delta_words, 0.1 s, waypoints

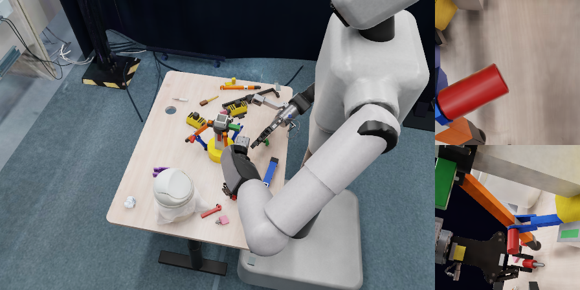R 141 1027 768, -71 14 -69, -11 95 31, 21. L 64 1103 593, 1 100 8, 98 1 -20, 14. Camera 1121, 0 80 60, 100 0 0

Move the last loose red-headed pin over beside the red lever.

R down 1 away 1 close 1 L left 1 down 1 tipaway 0 close 14
